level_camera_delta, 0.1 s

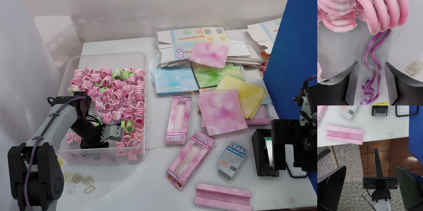R 265 552 254, 2 88 47, 100 1 -7, 87. L -276 825 444, 37 92 -9, 1 -11 -99, 46. Camera 855, -6 79 61, 100 7 0

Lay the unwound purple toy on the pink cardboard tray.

R500500500 L503508499498500500501
